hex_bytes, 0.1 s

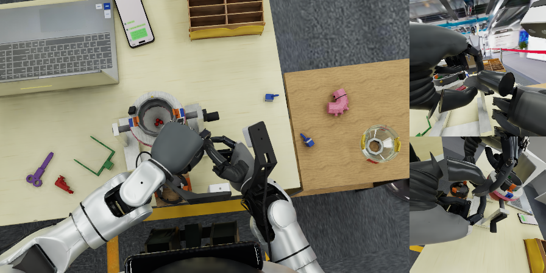R 9 1024 193, -94 -10 34, 10 84 53, 25, tips 67 95 116, 66 121 143, 46 91 76, 21 106 83, 1 113 79. L -3 1019 191, 36 86 38, -33 49 -81, 23, tips 59 -111 96, 57 -138 125, 32 -104 59, 13 -114 66, -8 -116 61. Camera 1233, 0 98 20, 100 0 0

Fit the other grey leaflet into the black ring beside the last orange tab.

800800800800800800FFF800800800800800800800800800800800800800800800804803801800800800FFF800800800800800800800800800800800800800800800
